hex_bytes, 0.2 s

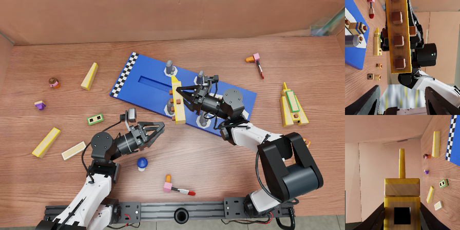R 23 693 346, -91 5 41, 3 100 -4, 32. L -40 685 217, 89 3 45, 6 -100 -4, 51. Camera 909, 0 93 36, 100 0 0

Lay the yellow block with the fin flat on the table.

8047FC8087FD8047F5CFF80A80380980980381273E
